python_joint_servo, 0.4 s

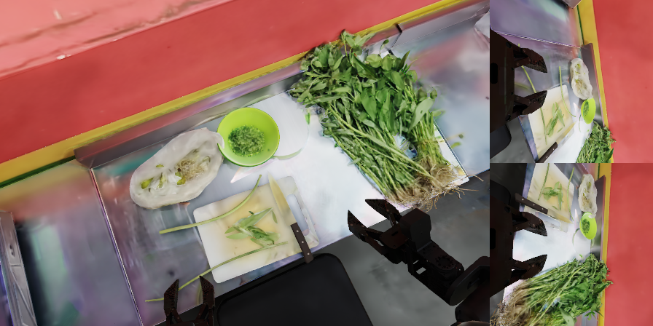R joints 55 -13 -2 -148 -13 39 -4, 266 -223 116, 74 10 -66, 12 -99 -1, 51. L joints 57 17 7 -144 8 29 -5, 274 230 113, 77 -18 -61, -26 -96 -4, 50. Camera 266 94 970, 25 -12 -96, -40 -92 1
right.servo_j([0.959, -0.231, -0.037, -2.586, -0.226, 0.679, -0.076])
right.gripper.move(0.051)
left.servo_j([1.001, 0.299, 0.122, -2.511, 0.143, 0.501, -0.089])
left.gripper.move(0.050)

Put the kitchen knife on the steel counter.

right.servo_j([0.644, -0.187, -0.066, -2.699, -0.459, 1.312, -0.263])
right.gripper.move(0.042)
left.servo_j([0.924, 0.528, 0.139, -2.494, 0.124, 0.593, -0.254])
left.gripper.move(0.022)
